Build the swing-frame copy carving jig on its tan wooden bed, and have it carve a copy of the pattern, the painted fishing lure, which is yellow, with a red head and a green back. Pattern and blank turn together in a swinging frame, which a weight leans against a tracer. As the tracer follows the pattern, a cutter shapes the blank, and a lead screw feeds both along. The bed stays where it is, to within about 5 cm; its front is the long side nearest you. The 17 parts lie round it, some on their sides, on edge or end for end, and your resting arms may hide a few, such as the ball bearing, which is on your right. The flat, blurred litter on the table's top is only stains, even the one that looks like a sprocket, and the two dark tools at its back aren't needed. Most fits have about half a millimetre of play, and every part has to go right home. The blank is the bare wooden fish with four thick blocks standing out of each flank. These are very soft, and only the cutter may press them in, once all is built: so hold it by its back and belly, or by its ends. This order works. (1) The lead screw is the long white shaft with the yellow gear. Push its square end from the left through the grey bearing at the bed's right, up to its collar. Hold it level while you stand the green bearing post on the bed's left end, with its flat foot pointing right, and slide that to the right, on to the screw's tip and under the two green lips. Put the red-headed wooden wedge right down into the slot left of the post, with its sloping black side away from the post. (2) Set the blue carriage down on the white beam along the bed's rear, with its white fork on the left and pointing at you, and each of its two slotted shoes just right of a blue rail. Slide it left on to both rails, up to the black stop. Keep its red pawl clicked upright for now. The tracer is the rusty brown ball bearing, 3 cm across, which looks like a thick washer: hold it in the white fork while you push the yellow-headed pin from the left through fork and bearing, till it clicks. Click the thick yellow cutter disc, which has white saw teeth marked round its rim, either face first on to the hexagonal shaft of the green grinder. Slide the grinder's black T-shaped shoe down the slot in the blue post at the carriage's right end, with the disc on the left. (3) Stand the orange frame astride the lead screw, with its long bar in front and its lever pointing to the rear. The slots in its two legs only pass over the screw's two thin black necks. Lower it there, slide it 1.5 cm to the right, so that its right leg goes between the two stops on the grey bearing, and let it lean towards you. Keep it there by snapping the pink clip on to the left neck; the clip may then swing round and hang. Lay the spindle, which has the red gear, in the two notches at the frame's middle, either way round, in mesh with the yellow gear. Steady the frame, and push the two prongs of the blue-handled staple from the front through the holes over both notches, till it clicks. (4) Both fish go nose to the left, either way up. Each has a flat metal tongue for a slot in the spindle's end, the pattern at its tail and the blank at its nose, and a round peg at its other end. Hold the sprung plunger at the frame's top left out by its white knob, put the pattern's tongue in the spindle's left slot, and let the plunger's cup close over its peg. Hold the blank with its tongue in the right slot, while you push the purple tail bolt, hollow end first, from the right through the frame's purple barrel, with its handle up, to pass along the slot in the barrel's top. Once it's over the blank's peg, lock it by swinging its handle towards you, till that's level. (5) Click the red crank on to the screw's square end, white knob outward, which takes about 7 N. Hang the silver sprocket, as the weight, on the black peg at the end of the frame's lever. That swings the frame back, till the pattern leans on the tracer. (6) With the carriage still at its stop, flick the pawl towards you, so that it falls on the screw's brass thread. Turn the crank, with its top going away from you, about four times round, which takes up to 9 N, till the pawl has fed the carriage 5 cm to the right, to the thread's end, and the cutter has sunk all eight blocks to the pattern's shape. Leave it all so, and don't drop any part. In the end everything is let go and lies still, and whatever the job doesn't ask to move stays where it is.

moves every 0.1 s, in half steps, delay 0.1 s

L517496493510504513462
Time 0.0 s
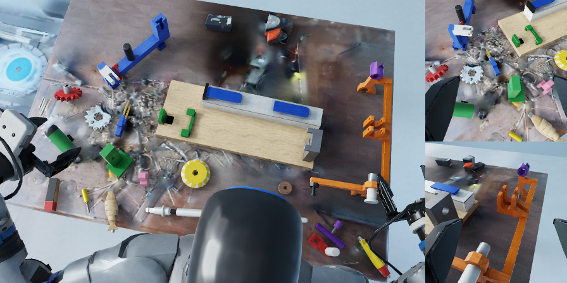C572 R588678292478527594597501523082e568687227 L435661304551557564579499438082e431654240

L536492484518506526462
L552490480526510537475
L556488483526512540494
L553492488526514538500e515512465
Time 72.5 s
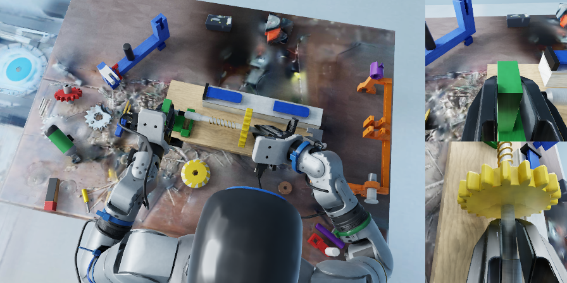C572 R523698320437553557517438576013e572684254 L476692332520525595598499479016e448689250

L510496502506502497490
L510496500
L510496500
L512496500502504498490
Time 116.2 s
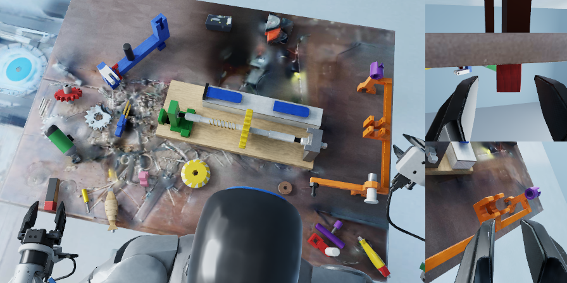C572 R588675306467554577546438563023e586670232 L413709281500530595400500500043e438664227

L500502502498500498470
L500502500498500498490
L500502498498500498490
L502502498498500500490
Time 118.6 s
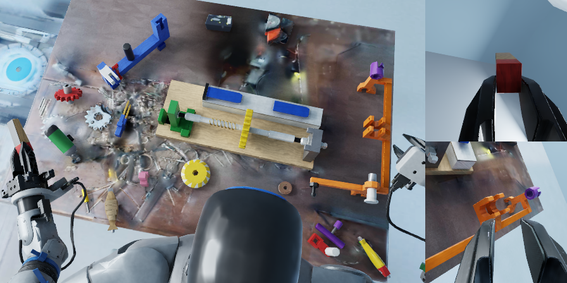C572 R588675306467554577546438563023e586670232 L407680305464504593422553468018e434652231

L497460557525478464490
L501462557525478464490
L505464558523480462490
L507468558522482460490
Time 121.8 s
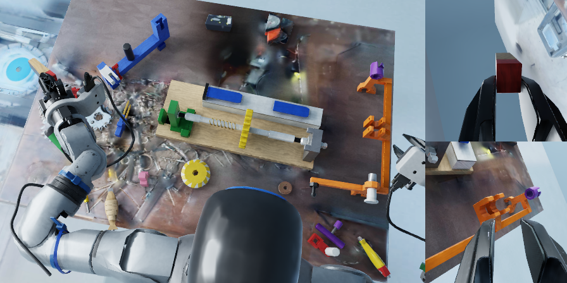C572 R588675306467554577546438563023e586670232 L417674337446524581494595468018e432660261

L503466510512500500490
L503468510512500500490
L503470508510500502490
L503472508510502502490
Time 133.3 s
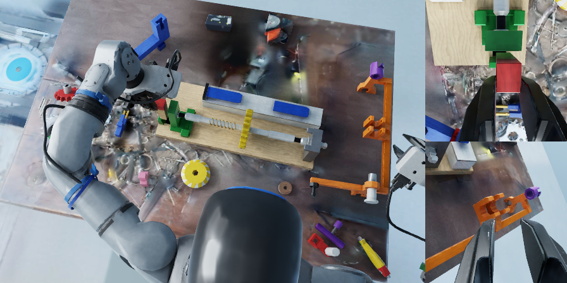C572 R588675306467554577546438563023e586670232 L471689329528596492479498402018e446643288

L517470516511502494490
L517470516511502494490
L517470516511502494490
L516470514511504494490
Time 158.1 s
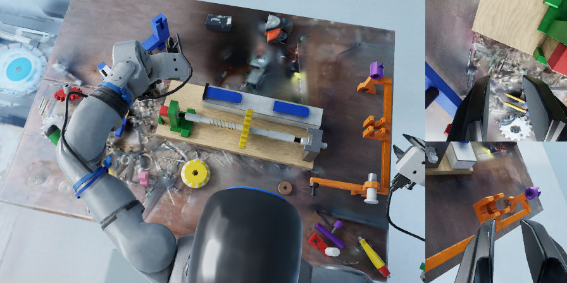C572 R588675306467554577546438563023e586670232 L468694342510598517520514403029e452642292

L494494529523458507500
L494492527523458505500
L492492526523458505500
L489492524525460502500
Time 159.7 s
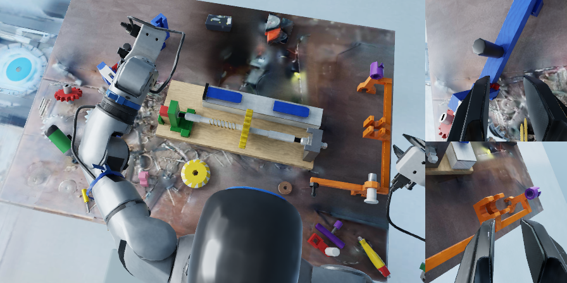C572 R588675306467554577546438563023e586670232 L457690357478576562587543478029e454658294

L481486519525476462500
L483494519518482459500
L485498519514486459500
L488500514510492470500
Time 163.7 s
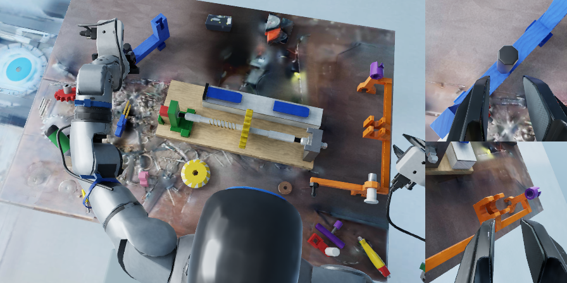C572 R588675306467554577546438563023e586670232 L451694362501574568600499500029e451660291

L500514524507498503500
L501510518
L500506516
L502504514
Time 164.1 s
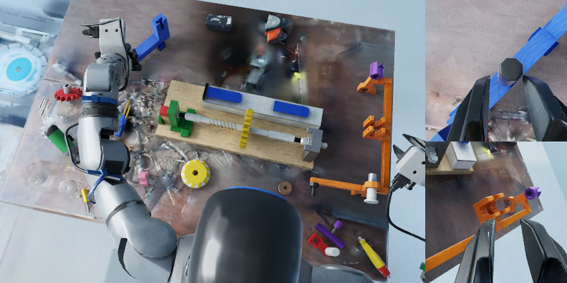C572 R588675306467554577546438563023e586670232 L451697366500572570600499502029e453661293

L502508512
L502508510
L504508512
L504504512
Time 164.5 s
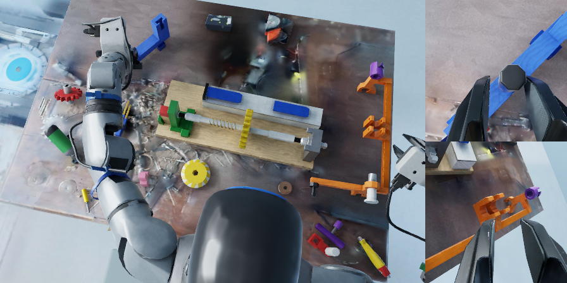C572 R588675306467554577546438563023e586670232 L450698368500572570600498502029e456660294

L501502508503502504478
L501500504501502504478
L503496504502502502488
L502498502500502502489
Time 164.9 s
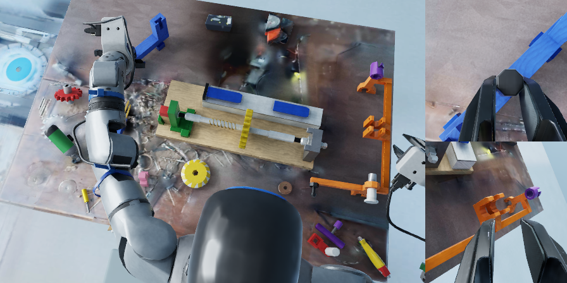C572 R588675306467554577546438563023e586670232 L450699369499571570600499502018e457660295

L505498503500502502489
L502498502500502502489
L502498502
L505498503
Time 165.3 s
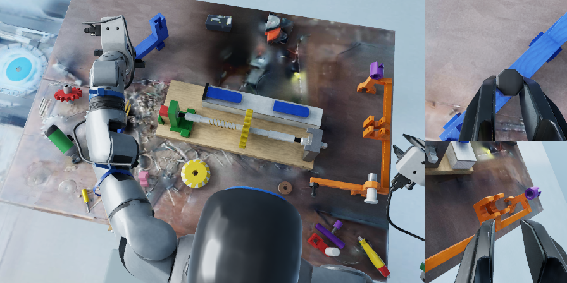C572 R588675306467554577546438563023e586670232 L450699369499571570600499503018e457659296

L504498501
L504498501
L504498501
L502498502
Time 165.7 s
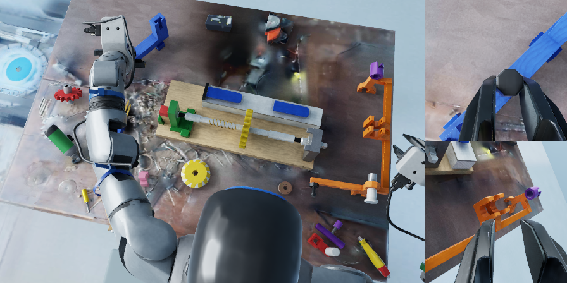C572 R588675306467554577546438563023e586670232 L450699369499572570600499503018e457659296

L504498501
L502498502
L504498501
L502498502
L502498502
hold
L504498501
L504498501
L502498502
hold
hold
L502498502
L502498502
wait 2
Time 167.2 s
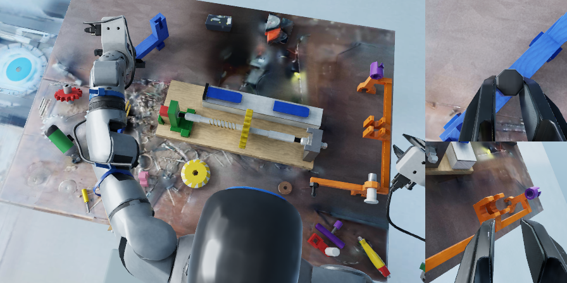C572 R588675306467554577546438563023e586670232 L450699369499571570600499502018e457659296

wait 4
L504472501
L504444501
L531426491502510502490
L554420484504518501490
L579436476504524497490
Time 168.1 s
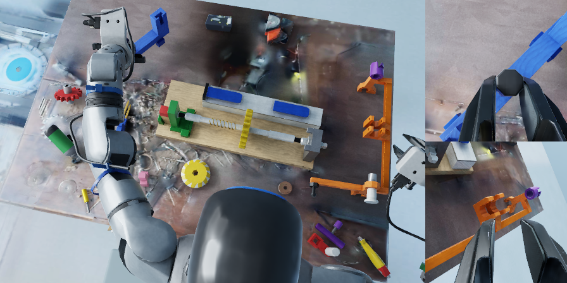C572 R588675306467554577546438563023e586670232 L452691368499572569600501499018e456657295

L587448475503526495490
L579458474504524497490
L577460474504524497490
L579462474504524497490
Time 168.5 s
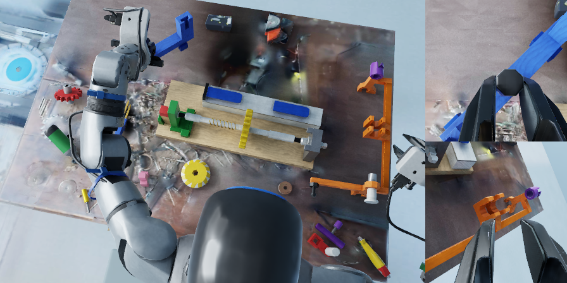C572 R588675306467554577546438563023e586670232 L466684363510573568599501484018e454658294

L581468471503526495490
L581470471503526495490
L579470472503526495490
L579472472503526495490
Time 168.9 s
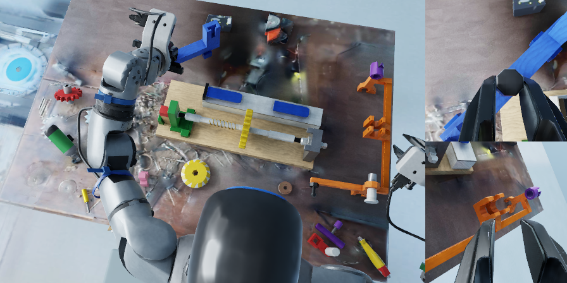C572 R588675306467554577546438563023e586670232 L479681358520573565595501469018e457659295

L579468474503526495490
L581468473505526495490
L581470471503526495490e518488509
L579474472503526495490e513486508
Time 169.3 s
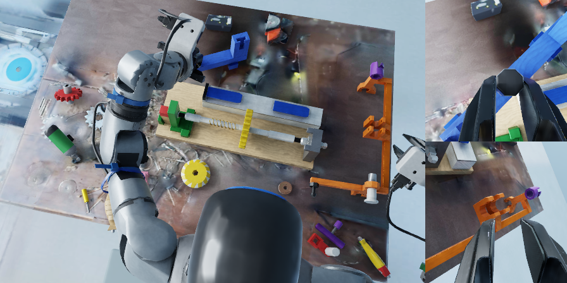C572 R588675306467554577546438563023e586670232 L493678353531573561589500454018e461659297

L581476471504526497490
L585484471501526496490
L584484469501526496490
L580484469502526498490e524482509
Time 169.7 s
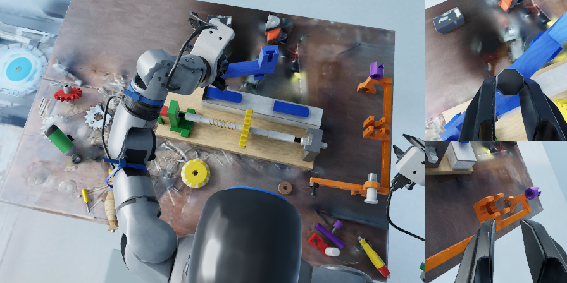C572 R588675306467554577546438563023e586670232 L507675347540573556581500441018e465658299

L580484469502526498490e519478507
L580488469501526496490
L584492469499526494490
L579492472499522494490
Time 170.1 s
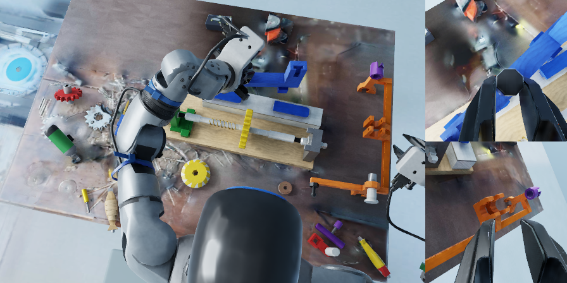C572 R588675306467554577546438563023e586670232 L520674342548573548570501429018e470655300

L552490484501514496490
L541492490501510496490e510484502
L539494490501508496490e508482501
L541494490501508494490
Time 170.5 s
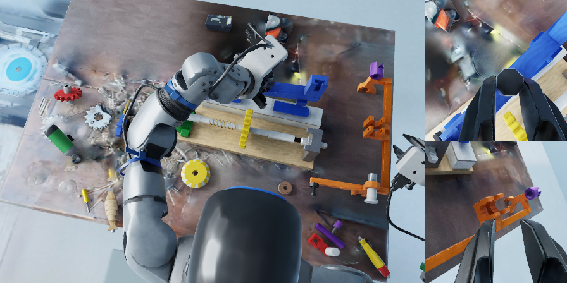C572 R588675306467554577546438563023e586670232 L529675338553573543563501422018e474654301

L537496488499508494490
L531492491501508494490
L528490496501506494490
L520488499501502496490
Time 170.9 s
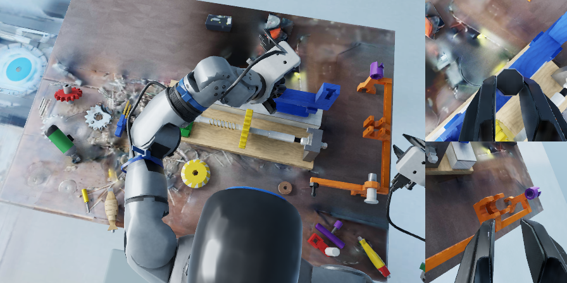C572 R588675306467554577546438563023e586670232 L534676336555573539558500419018e476652301

L520488499501502494490
L518488499503502493490
L518488499503502493490
L520488497501502494490e504488499
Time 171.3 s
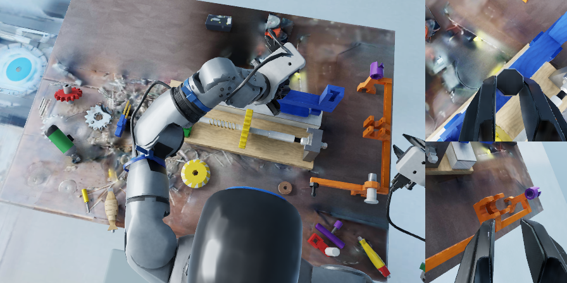C572 R588675306467554577546438563023e586670232 L536676335556573539557500418018e477652301

L516488498e502486500
L512488500
L508488501
L507484503
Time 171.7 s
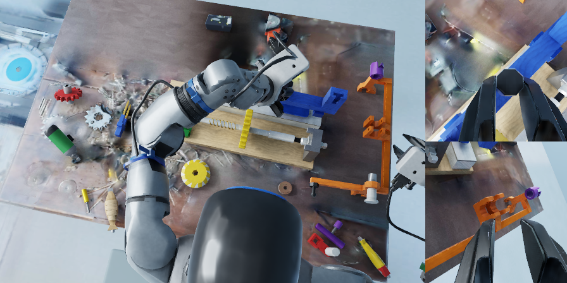C572 R588675306467554577546438563023e586670232 L537677335556573538556500417018e478651301

L507484503501500494490
L505484503501500494490
L505484503503500493490
L505482505503498493490
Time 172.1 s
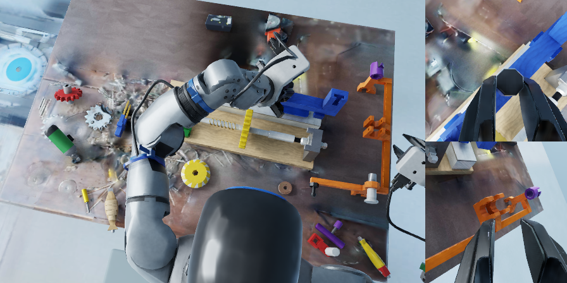C572 R588675306467554577546438563023e586670232 L538677334557574537555499416018e478651301

L505484505503498493490
L507484503501498494490
L507484503501498494490
L505484503501498494490
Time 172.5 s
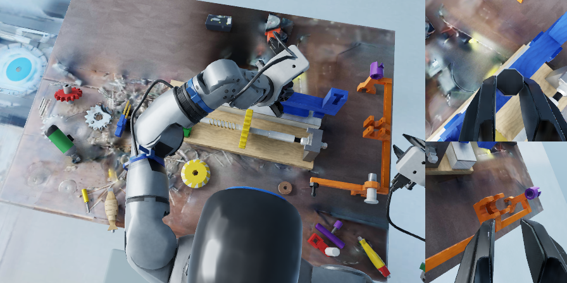C572 R588675306467554577546438563023e586670232 L538677334557573537555500417018e477651301

L507484503501498494490
L507484503501498494490
L507484503501500494490
L506484501501500494490
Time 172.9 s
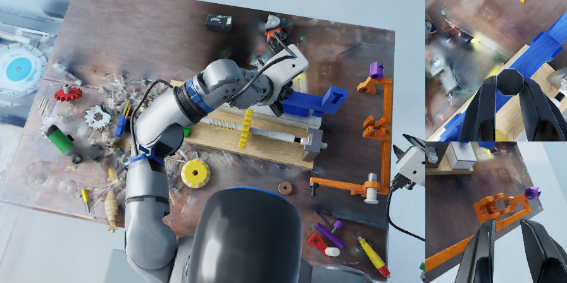C572 R588675306467554577546438563023e586670232 L537677335556573538556500417018e477651301

L507484503501500494490
L507484503503498493490
L507484503503498493490
L507484503501498494490
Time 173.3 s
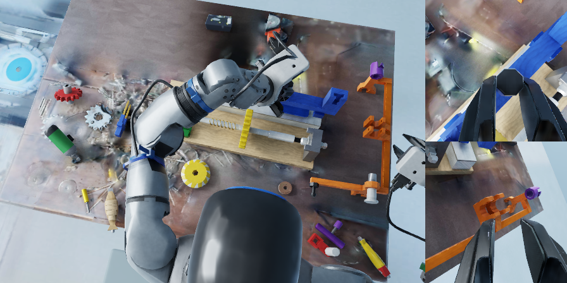C572 R588675306467554577546438563023e586670232 L537677334557573538555500417018e477651301

L507486503501500494490
L507486503501500494490
L506486501501500494490
L505486503501498494490
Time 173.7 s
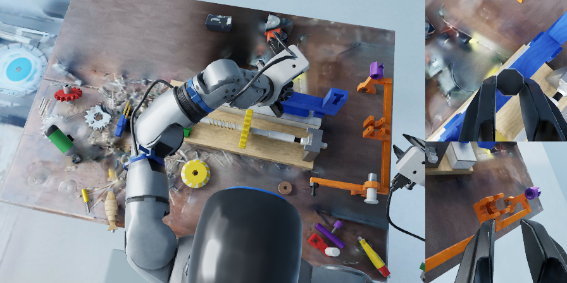C572 R588675306467554577546438563023e586670232 L538677334557573537555500417018e477651301

L507484503501498494490
L507484503501498494490
L507484503501498494490
L509482503501500494490
L509480503501500494490
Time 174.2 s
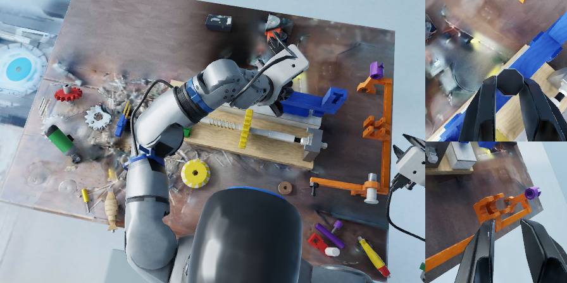C572 R588675306467554577546438563023e586670232 L537677335556573538556500417018e477651301

L509480503501500494490
L509484503
L506488501
L504490501
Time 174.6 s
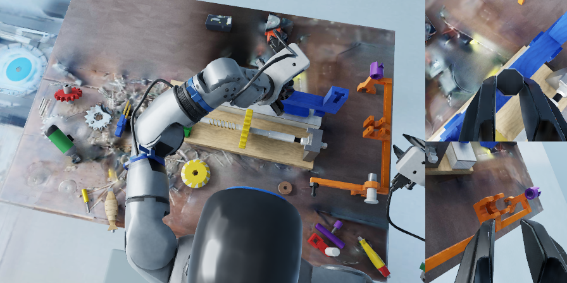C572 R588675306467554577546438563023e586670232 L538676335557573537555500417018e478650301

L504490501
L504490501
L503488504501498494490
L505488503501498494490
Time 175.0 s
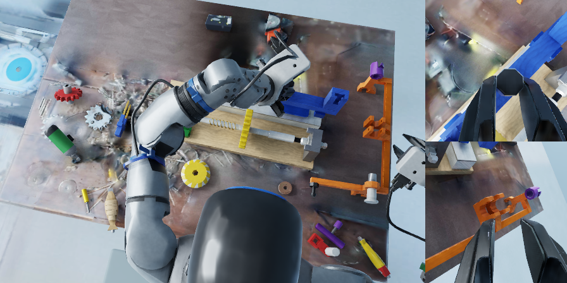C572 R588675306467554577546438563023e586670232 L538676334557573537555500416018e478650301

L505488503501498494490
L505488503501498494490
L505488503501498494490
L505488503501498494490
L505488503501498494490
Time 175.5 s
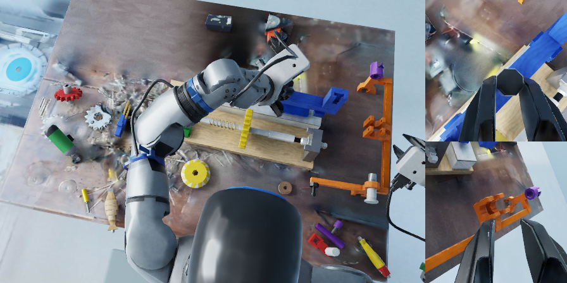C572 R588675306467554577546438563023e586670232 L538676335557573538555500417018e478651301

L505488503501498494490
L505486503501498494490
L506486501501498494490
L506486501501498494490
L506486501501500494490
L508488499499500492490
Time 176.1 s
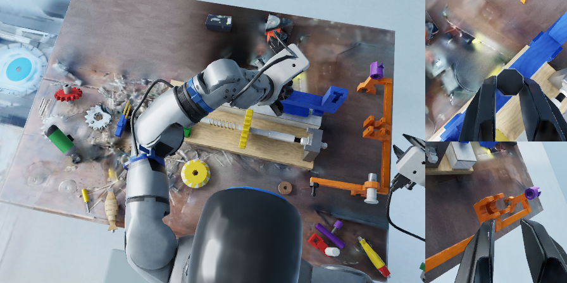C572 R588675306467554577546438563023e586670232 L537676335556573539556501417018e478651301

L506486501499500494490
L506486501501500494490
L507486503501498494490
L507486503501500494490
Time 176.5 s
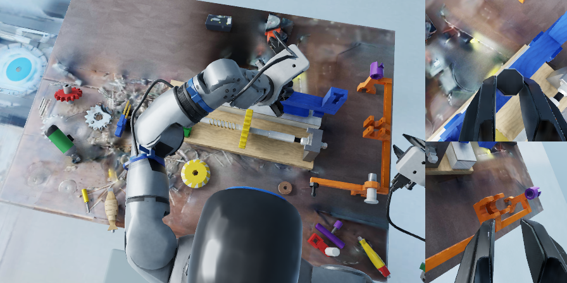C572 R588675306467554577546438563023e586670232 L537677335556574538555500417018e478651301

L506486501501500494490
L506486501501500494490
L505486503501498494490
L507486503501498494490
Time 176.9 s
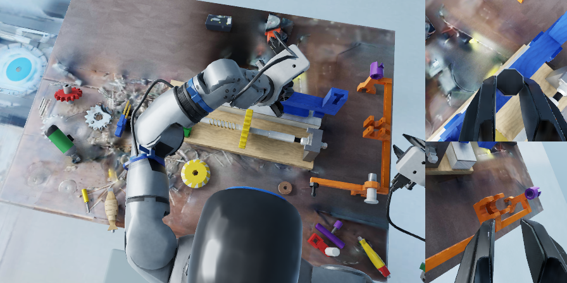C572 R588675306467554577546438563023e586670232 L538676334557573537555500417018e478651301

L507486503501498494490
L507486503501498494490
L507486503501498494490
L509480503502498490490
L512472502502498488490
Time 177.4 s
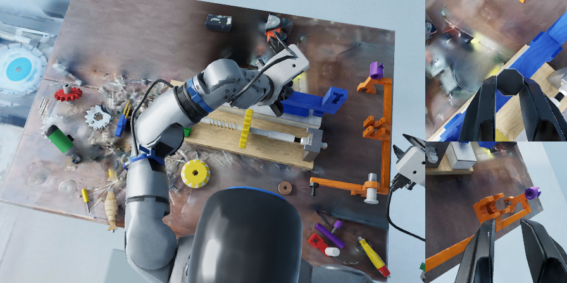C572 R588675306467554577546438563023e586670232 L537676335556573538556501417018e478651301

L512472502502500488490
L510476502500500490490
L509480503501498492490
L507480505503498491490
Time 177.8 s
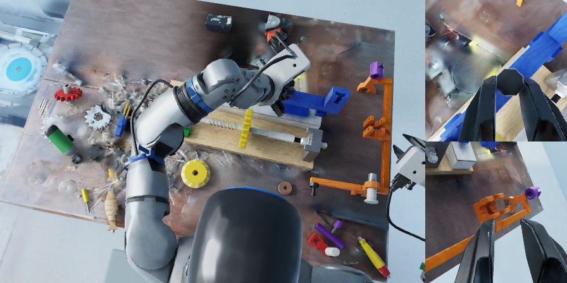C572 R588675306467554577546438563023e586670232 L538676334558572538555499417018e477651301

L507480505503498491490
L509480503501500492490
L507482503501498492490
L507482503501498492490
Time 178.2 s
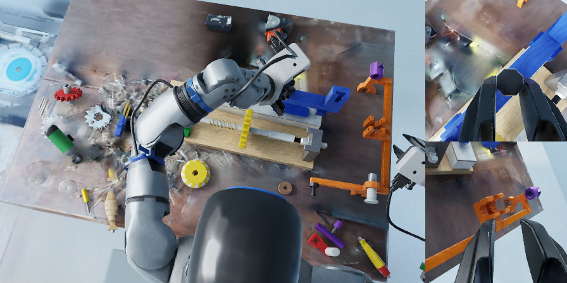C572 R588675306467554577546438563023e586670232 L538675335558572538555499417018e478651301

L507482503501498492490
L507484503501498492490
L507484503501498494490
L507484503501498494490
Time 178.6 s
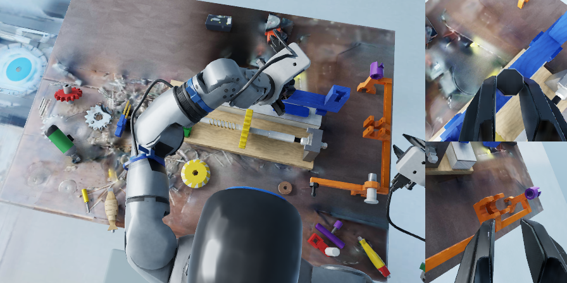C572 R588675306467554577546438563023e586670232 L538675335558572539556500417018e478651301

L506484501501500492490
L506484501501500492490
L506484501501500492490
L507484503501498494490
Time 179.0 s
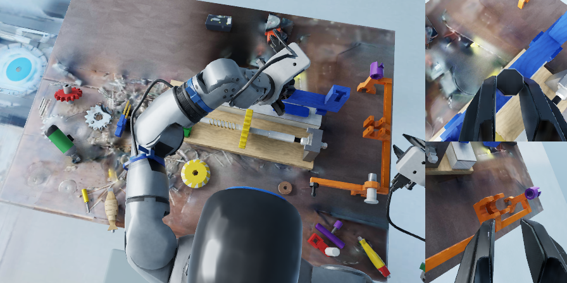C572 R588675306467554577546438563023e586670232 L538675335558572539556500417018e477651301

L507484503501498494490
L507484503501498494490
L507484503501500492490
L506484501501500492490
L506484501501500492490
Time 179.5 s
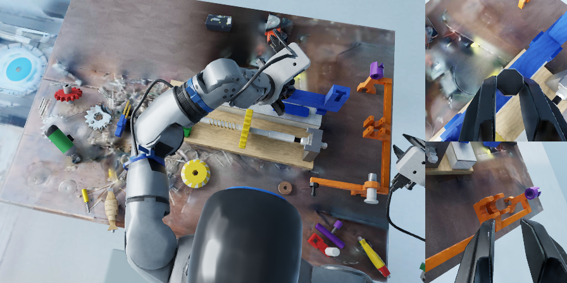C572 R588675306467554577546438563023e586670232 L538675335558572538555500417018e478651301

L505484503501498494490
L505484503501498494490
L505486505501498494490
L505484505501498494490
L505484503501498494490
L507484503501498494490
